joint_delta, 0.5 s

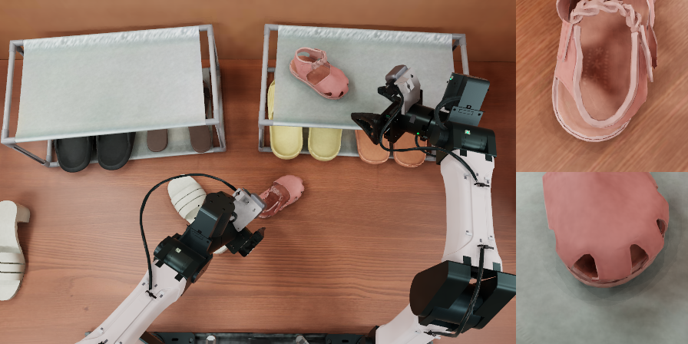R joints -11 114 105 -42 -48 -35, 511 -228 246, 55 65 -52, 71 -70 -13, 92. L joints -33 81 45 -15 9 12, 296 33 118, 44 -48 -76, -73 -68 1, 91. Camera 152 6 969, 28 0 -96, 1 -100 0

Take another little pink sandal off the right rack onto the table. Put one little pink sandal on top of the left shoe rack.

R470556582476394391501 L498500500500502500501
